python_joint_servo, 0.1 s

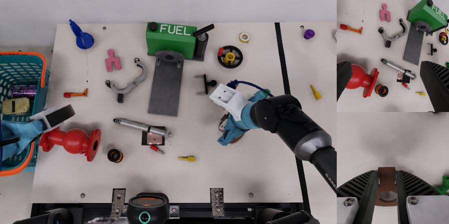R joints 16 86 -47 7 43 -37, 275 -182 56, 19 14 -97, 76 -65 5, 21. L joints 13 50 -51 -29 65 3, 233 234 237, 60 -32 -74, 13 -87 48, 94. Camera 106 -15 709, 28 1 -96, 0 -100 -1
right.servo_j([0.276, 1.497, -0.827, 0.121, 0.757, -0.649])
right.gripper.move(0.021)
left.servo_j([0.228, 0.868, -0.897, -0.514, 1.136, 0.053])
left.gripper.move(0.094)

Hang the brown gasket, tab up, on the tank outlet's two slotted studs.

right.servo_j([0.323, 1.447, -0.820, 0.239, 0.644, -0.680])
right.gripper.move(0.000)
left.servo_j([0.282, 0.906, -0.839, -0.645, 1.107, 0.055])
